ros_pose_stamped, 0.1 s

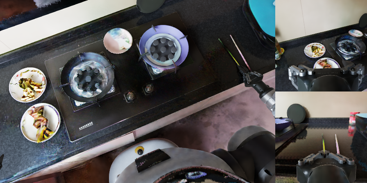R 295 -605 -5, 97 8 -25, 8 -100 0, 2. L 297 450 275, 74 -35 -58, -41 -91 3, 102. Camera 112 21 952, 26 -11 -96, -40 -92 0
right_pose: {position: {x: 0.2952, y: -0.6046, z: -0.0051}, orientation: {x: -0.790, y: -0.030, z: -0.612, w: 0.026}}
right_gripper: {position: 0.0025}
left_pose: {position: {x: 0.2970, y: 0.4496, z: 0.2751}, orientation: {x: 0.871, y: -0.180, z: 0.444, w: 0.107}}
left_gripper: {position: 0.1018}

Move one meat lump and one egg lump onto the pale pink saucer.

right_pose: {position: {x: 0.2956, y: -0.6034, z: 0.0304}, orientation: {x: -0.789, y: -0.032, z: -0.613, w: 0.026}}
right_gripper: {position: 0.0000}
left_pose: {position: {x: 0.3031, y: 0.4182, z: 0.2672}, orientation: {x: 0.855, y: -0.215, z: 0.452, w: 0.140}}
left_gripper: {position: 0.0921}
